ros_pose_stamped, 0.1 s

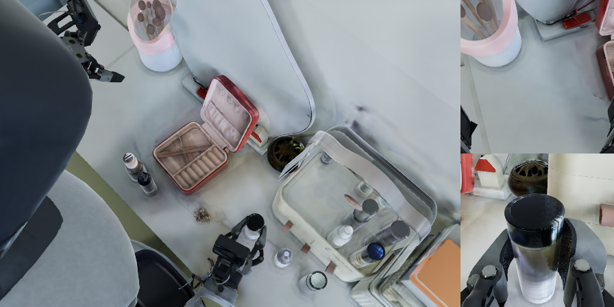R 330 -126 75, 96 28 0, 28 -96 0, 40. L 353 341 225, 78 -23 -58, -27 -96 1, 121. Camera 149 -224 1021, 26 25 -93, 70 -71 0
right_pose: {position: {x: 0.3297, y: -0.1260, z: 0.0753}, orientation: {x: -0.701, y: -0.101, z: -0.699, w: 0.100}}
right_gripper: {position: 0.0395}
left_pose: {position: {x: 0.3534, y: 0.3407, z: 0.2251}, orientation: {x: 0.881, y: -0.121, z: 0.453, w: 0.066}}
left_gripper: {position: 0.1206}

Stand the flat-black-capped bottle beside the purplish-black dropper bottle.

right_pose: {position: {x: 0.3289, y: -0.1244, z: 0.0830}, orientation: {x: -0.702, y: -0.101, z: -0.698, w: 0.100}}
right_gripper: {position: 0.0292}
